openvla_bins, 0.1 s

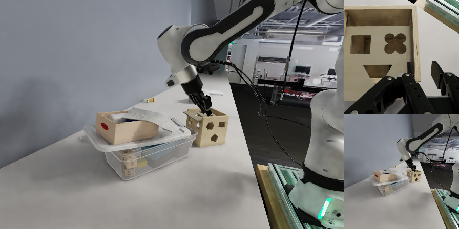R 141 -12 743, 49 75 45, 39 28 -88, 32. Camera 358, 7 -95 -29

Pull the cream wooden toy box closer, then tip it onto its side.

129 130 129 129 127 128 91
